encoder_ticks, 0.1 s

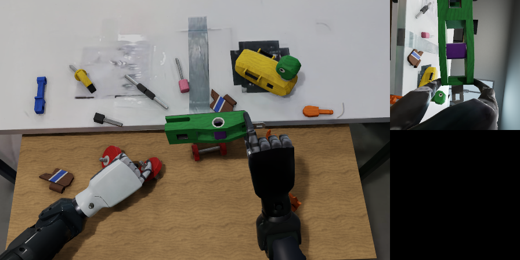R joints -12 -4 15 4 -85 3 -44, 478 -102 167, 94 31 -15, 13 10 99, 51, tips 0 95 172, 1 163 187, -13 98 116, -31 103 119, -51 105 116. L joints -23 37 -48 20 91 6 42, 463 122 -27, 61 -44 -66, 8 -79 60, 30, tips 36 91 174, 37 139 184, 37 94 119, 53 96 115, 70 102 111. Camera 126 -17 905, 42 2 -91, 4 -100 0
1908,2003,2222,2092,1084,2087,1551,51,0,95,172,1,163,187,-13,98,116,-31,103,119,-51,105,116,1783,2467,1503,2277,3081,2114,2523,30,36,91,174,37,139,184,37,94,119,53,96,115,70,102,111

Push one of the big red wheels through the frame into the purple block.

1908,2003,2222,2092,1084,2087,1551,2,1,95,172,1,162,187,-13,98,116,-31,103,119,-51,105,116,1778,2461,1502,2284,3085,2115,2525,31,36,92,174,37,139,184,37,94,119,53,96,115,70,102,111
